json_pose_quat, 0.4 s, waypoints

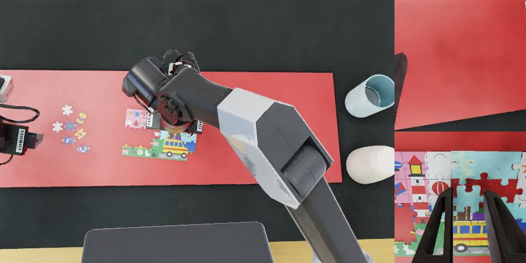R 327 -32 28, 8 0 -100, -12 -99 -1, 23. L 308 272 82, 27 -6 -96, -21 -98 1, 95. Camera 150 -3 852, 19 -9 -98, -4 -100 8
{"right": {"position": [0.327, -0.032, 0.028], "rotation": [0.001, -0.997, 0.062, -0.038], "gripper": 0.023}, "left": {"position": [0.308, 0.272, 0.082], "rotation": [0.018, 0.985, -0.102, 0.136], "gripper": 0.095}}

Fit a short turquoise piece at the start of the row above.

{"right": {"position": [0.326, -0.032, 0.025], "rotation": [-0.004, -0.997, 0.061, -0.036], "gripper": 0.021}, "left": {"rotation": [0.019, 0.985, -0.102, 0.137]}}
